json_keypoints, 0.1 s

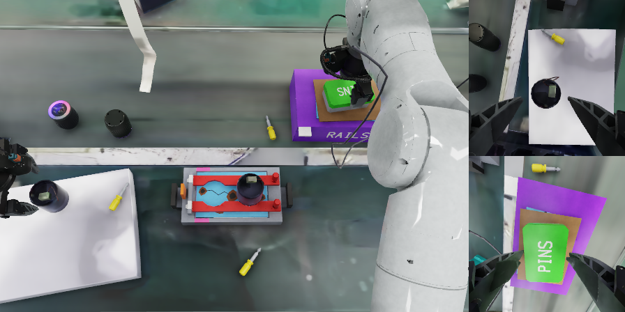R 573 -276 140, 1 -8 -100, 98 18 0, 79. L 314 421 135, 3 -17 -98, -98 -19 0, 78. Camera 96 -2 859, 38 0 -92, 1 -100 1
{"right": {"points": [571.0, -266.3, 259.6, 524.2, -284.8, 140.0, 621.4, -267.2, 140.0]}, "left": {"points": [309.7, 441.3, 253.5, 265.6, 411.3, 135.3, 362.0, 429.8, 135.5]}}

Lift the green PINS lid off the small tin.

{"right": {"points": [570.0, -268.4, 249.6, 534.6, -284.9, 130.0, 608.8, -271.5, 130.0]}, "left": {"points": [309.7, 441.3, 253.7, 265.4, 411.4, 135.5, 362.1, 429.9, 135.6]}}
